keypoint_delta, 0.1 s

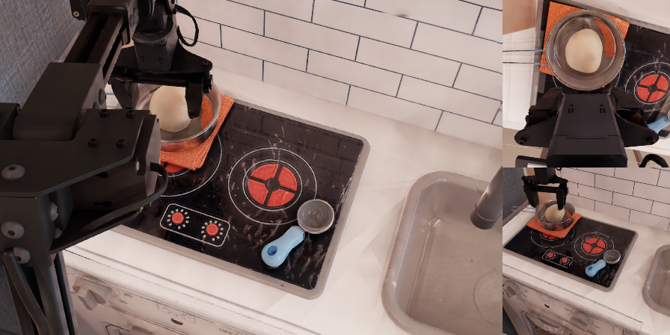R -85 517 406, 1 100 -1, 99 -1 -12, 55. Camera 606, 0 84 54, 100 0 0

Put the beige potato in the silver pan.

R500495496496500504505500504
